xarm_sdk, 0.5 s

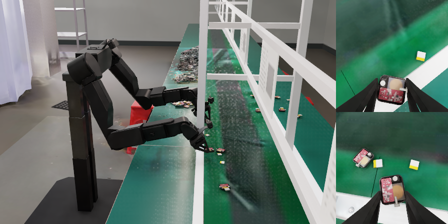R 589 -246 48, 65 11 -75, 15 -99 -1, 37. L 589 115 55, 47 -34 -82, -58 -82 2, 42. Camera 561 -1765 785, -10 93 -34, 99 10 0
right.set_servo_cartesian([589.1, -246.2, 48.1, -178.9, -41.1, 8.2])
right.set_gripper_position(316)
left.set_servo_cartesian([589.3, 115.1, 55.3, 178.9, -35.3, -34.5])
left.set_gripper_position(360)

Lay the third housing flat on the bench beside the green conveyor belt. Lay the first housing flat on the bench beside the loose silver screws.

right.set_servo_cartesian([529.5, -220.3, 55.0, -179.6, -42.3, 18.6])
right.set_gripper_position(0)
left.set_servo_cartesian([564.9, 153.9, 56.7, 180.0, -35.6, -33.8])
left.set_gripper_position(0)
